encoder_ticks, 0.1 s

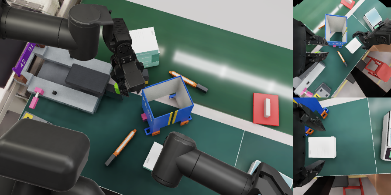R joints -60 -67 84 -148 144 -87 -25, 233 -251 59, 0 0 -100, -99 12 0, 108. L joints 76 159 79 -102 27 25 -73, 378 -50 247, -20 -17 -96, -64 77 0, 28. Camera 51 -217 1200, 32 11 -94, 34 -94 0
1370,1283,3004,364,3690,1063,1768,108,2909,3854,2950,887,2359,2330,1219,28

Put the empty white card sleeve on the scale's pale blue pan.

1371,1287,3018,371,3701,1072,1770,108,2910,3854,2951,886,2358,2330,1218,29
